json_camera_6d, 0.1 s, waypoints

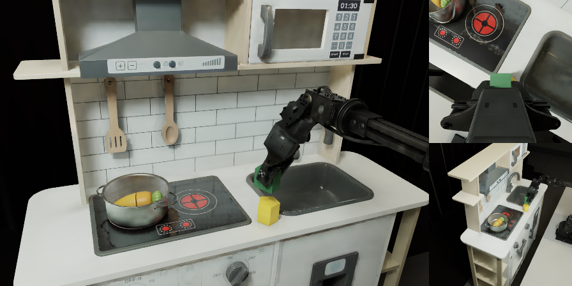R 97 55 619, -33 72 60, 64 -30 71, 26. Camera 451, 3 -92 -39
{"arm": {"position": [0.097, 0.055, 0.619], "rotation": [-0.691, -0.623, 0.366, 0.641, -0.296, 0.708], "gripper": 0.026}}

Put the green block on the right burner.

{"arm": {"position": [0.040, 0.066, 0.652], "rotation": [-0.733, -0.604, 0.314, 0.578, -0.309, 0.755], "gripper": 0.000}}
